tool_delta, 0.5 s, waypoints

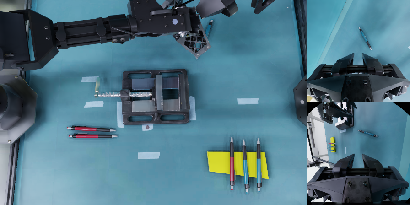R 244 635 398, -34 80 -49, -1 51 86, 27. L 65 672 346, 15 91 38, 60 22 -77, 27. Camera 782, -4 98 22, 100 4 0

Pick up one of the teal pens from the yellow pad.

R499500500500500500501 L512551559496492435501
